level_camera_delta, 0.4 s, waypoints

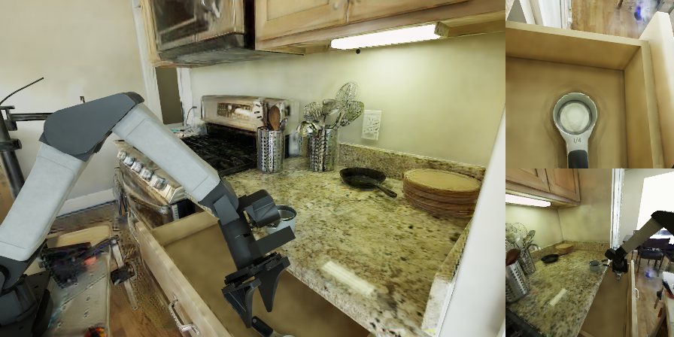R -2 430 360, 40 72 -56, -71 -14 -69, 55. Camera 361, -1 33 94, 100 3 0

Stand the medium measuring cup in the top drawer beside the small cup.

R523348516503482490499
